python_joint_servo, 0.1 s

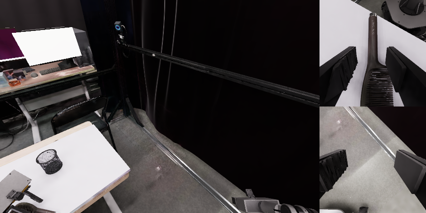R joints 118 -91 -59 -79 12 52 -10, 609 -394 -76, 51 2 -86, 1 -100 -2, 72. L joints 52 45 -88 -46 -93 87 116, 532 545 39, -11 -63 -77, -98 18 -1, 44. Base. Camera 251 4 743, 82 1 -57, 1 -100 -1
right.servo_j([2.052, -1.580, -1.031, -1.370, 0.201, 0.909, -0.169])
right.gripper.move(0.072)
left.servo_j([0.914, 0.785, -1.535, -0.809, -1.625, 1.515, 2.020])
left.gripper.move(0.044)
base.move(0.000, 0.000, 0.000)

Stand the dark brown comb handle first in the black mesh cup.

left.servo_j([0.924, 0.806, -1.532, -0.826, -1.615, 1.490, 2.011])
left.gripper.move(0.039)
